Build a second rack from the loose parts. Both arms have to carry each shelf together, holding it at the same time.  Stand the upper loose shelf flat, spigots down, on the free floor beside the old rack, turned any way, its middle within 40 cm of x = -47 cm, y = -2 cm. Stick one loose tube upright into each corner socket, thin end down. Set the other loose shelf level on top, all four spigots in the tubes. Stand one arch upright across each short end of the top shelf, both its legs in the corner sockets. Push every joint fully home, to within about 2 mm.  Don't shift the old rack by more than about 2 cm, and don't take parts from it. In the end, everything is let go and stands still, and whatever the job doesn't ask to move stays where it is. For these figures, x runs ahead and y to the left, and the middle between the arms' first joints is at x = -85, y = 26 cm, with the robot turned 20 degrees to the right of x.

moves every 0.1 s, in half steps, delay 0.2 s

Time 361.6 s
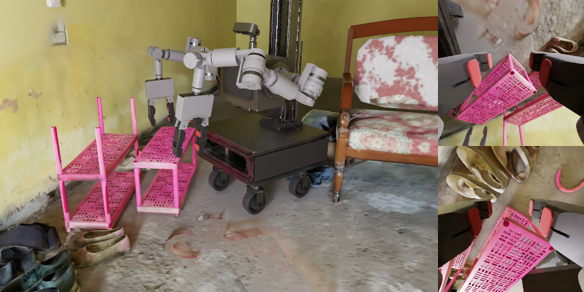C520 R407683864501600508592496540106e459579899 L466664680483598506423491437106e539550632

R578596635515564499500e575512520
R601600636517566499500e577514517
R621600632518564497500e580514513
R641600624518560497500e579516509
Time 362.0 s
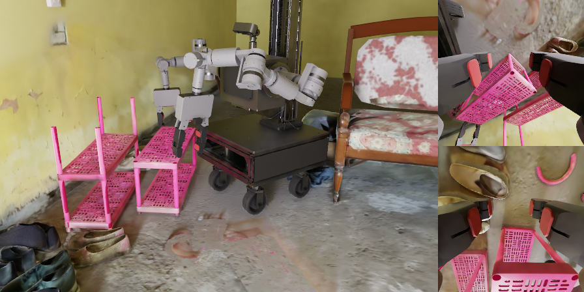C520 R421702890507598517600494495106e473581903 L466664680483598506423491437106e539550632

R656596610518554497500e578516505
R666590590518550495500e576518500
R671582570516544495500e568518497
R664572551515538494500e563516493
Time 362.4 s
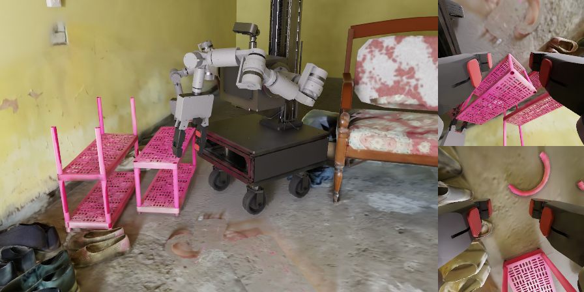C520 R451722915518595524588496453106e490584905 L466664680483598506423491437106e539550632

R655562536512532495500e557514493
R634552521509526497500e549512493
R612540511508520496500e539512492
R582528506505514497500e527510494
